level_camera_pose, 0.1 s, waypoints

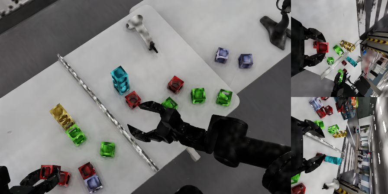R -36 1056 339, -80 42 43, 47 -1 88, 74. L -308 1048 148, 31 71 63, 93 -36 -6, 44. Camera 1167, 0 93 36, 100 0 0
R491764335420542543547499588074 L423762287531571563593464494044

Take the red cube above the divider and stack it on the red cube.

R491761327412533534535496594074 L431760290539566564589454493000
